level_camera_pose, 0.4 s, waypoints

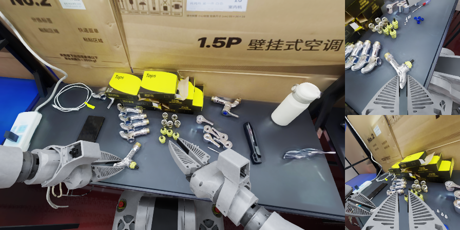R 1 457 187, -60 31 74, 79 40 47, 24. L -188 537 149, 43 87 24, 35 9 -93, 18. Camera 562, -2 85 53, 100 2 0
R500614297440531574579540547024 L453634287543587524535509407018

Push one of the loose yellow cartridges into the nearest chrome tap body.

R534623298473557578595503530026 L453634287543587525535509407000
